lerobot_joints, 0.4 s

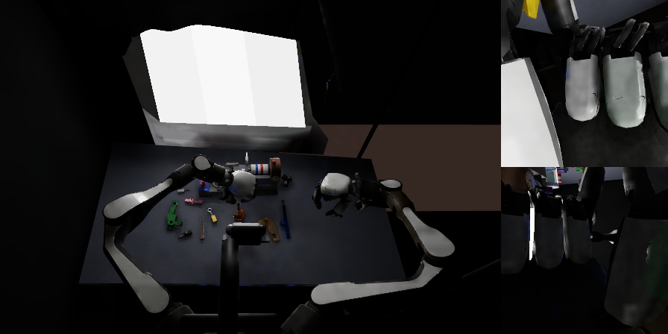R joints -36 -35 75 -74 61 23, 351 -274 174, -51 49 -71, -70 -72 0, 22, tips 29 98 70, 32 50 73, 19 75 5, 35 73 -7, 50 72 -24. L joints 10 -78 83 119 -54 -29, 412 24 122, -47 -2 -88, 6 -100 -1, 17, tips 39 -99 65, 37 -57 67, 19 -76 8, 34 -74 -5, 46 -74 -24. Camera -130 -3 1137, 57 -1 -82, 0 -100 2
{"right_j1.pos": -36.3, "right_j2.pos": -35.5, "right_j3.pos": 75.0, "right_j4.pos": -74.3, "right_j5.pos": 61.2, "right_j6.pos": 23.4, "right_grip.pos": 23, "right_thumb_x.pos": 29.1, "right_thumb_y.pos": 98.1, "right_thumb_z.pos": 69.6, "right_index_x.pos": 31.8, "right_index_y.pos": 50.1, "right_index_z.pos": 73.2, "right_middle_x.pos": 19.2, "right_middle_y.pos": 75.4, "right_middle_z.pos": 4.9, "right_ring_x.pos": 35.2, "right_ring_y.pos": 73.0, "right_ring_z.pos": -7.2, "right_little_x.pos": 49.7, "right_little_y.pos": 72.1, "right_little_z.pos": -24.0, "left_j1.pos": 10.0, "left_j2.pos": -78.4, "left_j3.pos": 82.8, "left_j4.pos": 118.7, "left_j5.pos": -54.3, "left_j6.pos": -28.6, "left_grip.pos": 17, "left_thumb_x.pos": 38.6, "left_thumb_y.pos": -99.4, "left_thumb_z.pos": 65.4, "left_index_x.pos": 37.2, "left_index_y.pos": -56.8, "left_index_z.pos": 67.1, "left_middle_x.pos": 19.1, "left_middle_y.pos": -75.9, "left_middle_z.pos": 8.0, "left_ring_x.pos": 34.1, "left_ring_y.pos": -73.5, "left_ring_z.pos": -5.4, "left_little_x.pos": 45.8, "left_little_y.pos": -73.7, "left_little_z.pos": -24.1}

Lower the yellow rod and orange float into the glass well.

{"right_j1.pos": -36.3, "right_j2.pos": -35.5, "right_j3.pos": 75.0, "right_j4.pos": -74.3, "right_j5.pos": 61.2, "right_j6.pos": 23.4, "right_grip.pos": 30, "right_thumb_x.pos": 29.2, "right_thumb_y.pos": 97.7, "right_thumb_z.pos": 69.5, "right_index_x.pos": 31.8, "right_index_y.pos": 50.5, "right_index_z.pos": 73.0, "right_middle_x.pos": 19.2, "right_middle_y.pos": 75.4, "right_middle_z.pos": 4.9, "right_ring_x.pos": 35.2, "right_ring_y.pos": 73.0, "right_ring_z.pos": -7.2, "right_little_x.pos": 49.7, "right_little_y.pos": 72.1, "right_little_z.pos": -24.0, "left_j1.pos": 11.1, "left_j2.pos": -77.9, "left_j3.pos": 81.7, "left_j4.pos": 118.2, "left_j5.pos": -53.2, "left_j6.pos": -28.0, "left_grip.pos": 10, "left_thumb_x.pos": 38.6, "left_thumb_y.pos": -97.1, "left_thumb_z.pos": 64.9, "left_index_x.pos": 37.2, "left_index_y.pos": -56.9, "left_index_z.pos": 67.1, "left_middle_x.pos": 19.2, "left_middle_y.pos": -75.9, "left_middle_z.pos": 8.1, "left_ring_x.pos": 34.1, "left_ring_y.pos": -73.5, "left_ring_z.pos": -5.4, "left_little_x.pos": 45.8, "left_little_y.pos": -73.7, "left_little_z.pos": -24.1}
